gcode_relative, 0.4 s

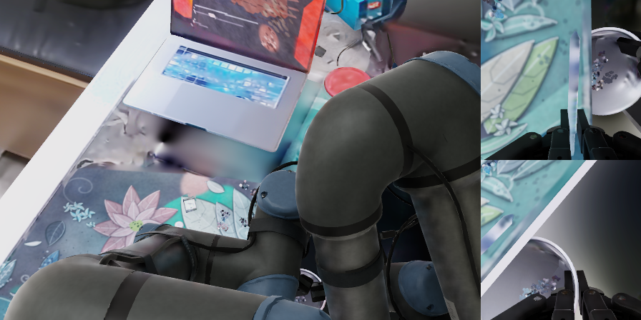R 358 -158 -46, 45 34 -83, 21 -94 -27, 6. L 336 -60 9, 1 2 -100, -54 -84 -2, 10. Camera -106 61 982, 60 -9 -79, -14 -99 0

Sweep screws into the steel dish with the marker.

T1 G91 G1 X0.0 Y0.0 Z0.0 A0.0 B0.0 C0.0 S0.0
T2 G91 G1 X0.8 Y0.1 Z-0.2 A0.1 B0.1 C-0.1 S0.4
